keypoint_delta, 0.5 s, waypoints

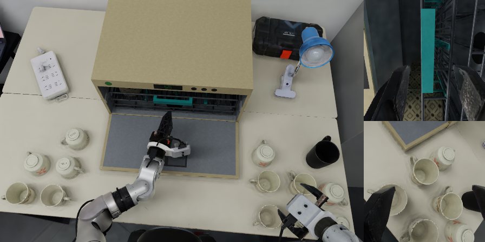R 275 762 117, -30 71 64, 64 -35 68, 82. L -37 827 368, 31 6 95, -1 100 -6, 45. Camera 958, 0 92 40, 100 0 0

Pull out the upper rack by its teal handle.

R500500500 L508498547501491500501500498
